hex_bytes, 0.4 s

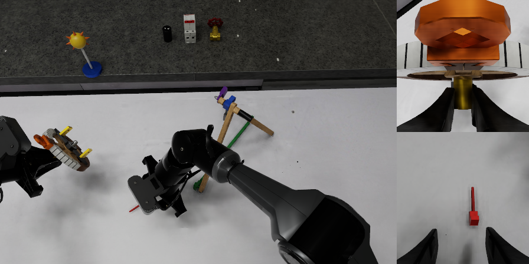R -113 650 170, -48 85 -21, -56 -12 82, 40. L -318 549 234, 53 70 49, 66 3 -75, 16. Camera 710, 0 88 48, 100 0 0

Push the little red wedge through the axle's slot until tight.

7EF80D8057F980A7C39A8800800800800800800FFF
